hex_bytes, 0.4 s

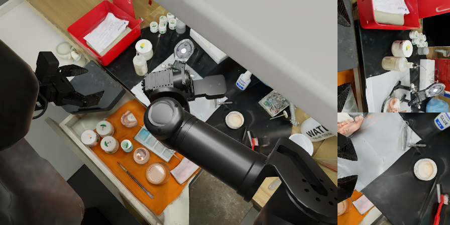R 50 695 232, 23 97 3, 8 1 -100, 28. L -226 702 362, 63 60 50, 63 -2 -77, 95. Camera 761, 0 94 34, 100 0 0

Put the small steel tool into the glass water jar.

C3560E9878119DC764D21800800800800800800000
